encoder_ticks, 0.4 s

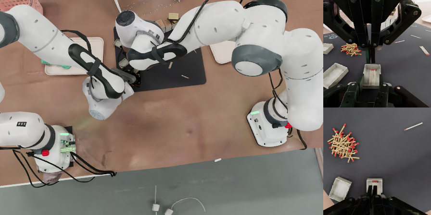R joints 60 41 1 -92 -1 133 91, 335 83 54, 0 0 -100, -49 -87 0, 6. L joints -4 42 -52 -150 151 109 -147, 307 99 17, 74 -45 -50, -52 -85 0, 32. Camera -163 3 1040, 25 -2 -97, -11 -99 -1
2729,2512,2061,999,2041,3559,3080,6,2004,2527,1460,339,3770,3285,378,32

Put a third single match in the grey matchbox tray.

2606,2401,2098,819,2016,3626,2741,14,2004,2527,1460,339,3770,3285,378,31
